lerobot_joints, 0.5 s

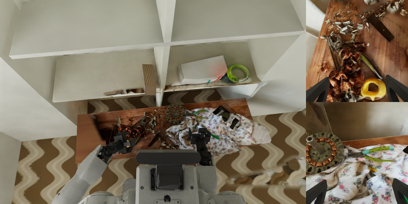R joints 31 -3 -2 125 -5 -27 1, 442 -234 115, 92 3 -40, 1 -100 -4, 89. L joints -27 49 -9 -129 -10 23 36, 373 178 119, 49 -55 -68, -87 -29 -40, 75. Camera 37 50 1335, 44 -1 -90, 0 -100 1
{"right_j1.pos": 31.4, "right_j2.pos": -2.8, "right_j3.pos": -2.2, "right_j4.pos": 125.0, "right_j5.pos": -5.1, "right_j6.pos": -27.3, "right_j7.pos": 0.7, "right_grip.pos": 99, "left_j1.pos": -26.5, "left_j2.pos": 48.8, "left_j3.pos": -9.0, "left_j4.pos": -129.4, "left_j5.pos": -10.3, "left_j6.pos": 22.8, "left_j7.pos": 36.2, "left_grip.pos": 83}

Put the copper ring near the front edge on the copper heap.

{"right_j1.pos": 31.5, "right_j2.pos": -2.8, "right_j3.pos": -2.3, "right_j4.pos": 124.8, "right_j5.pos": -5.2, "right_j6.pos": -27.1, "right_j7.pos": 0.7, "right_grip.pos": 99, "left_j1.pos": -13.9, "left_j2.pos": 56.4, "left_j3.pos": -19.8, "left_j4.pos": -129.7, "left_j5.pos": -17.6, "left_j6.pos": 19.5, "left_j7.pos": 49.3, "left_grip.pos": 83}
